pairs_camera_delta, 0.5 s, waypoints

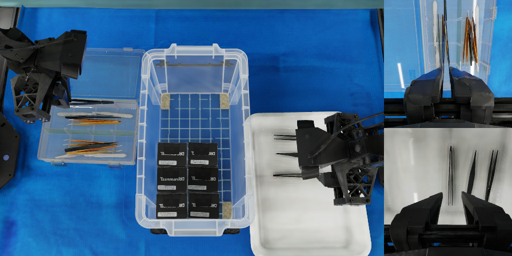R 240 73 691, -22 29 93, 0 -95 30, 27. L -238 -51 712, 30 44 85, -4 89 -45, 8. Camera 766, -1 -30 -95

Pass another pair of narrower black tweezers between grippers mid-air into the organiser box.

R: position x=+8 y=+3 z=+15 rotation rx=+0.4 ry=+1.5 rz=-0.6 | L: position x=-2 y=+4 z=+10 rotation rx=-0.8 ry=+0.2 rz=-0.3 grip=-8
